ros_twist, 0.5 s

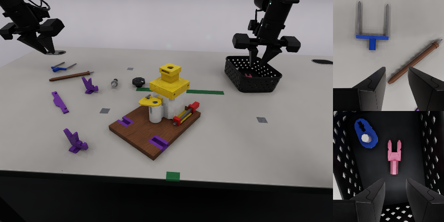R 480 -289 72, 13 0 -99, -8 -100 -1, 28. L 478 414 96, 27 -15 -95, -13 -98 12, 30. Camera -110 -2 301, 80 2 -60, 4 -100 2

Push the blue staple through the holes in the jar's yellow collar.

right_twist: {linear: {x: 0.000, y: 0.000, z: 0.000}, angular: {x: 0.00, y: 0.00, z: 0.00}}
right_gripper: {position: 0.027}
left_twist: {linear: {x: 0.029, y: 0.047, z: -0.020}, angular: {x: 0.17, y: -0.09, z: -0.08}}
left_gripper: {position: 0.029}
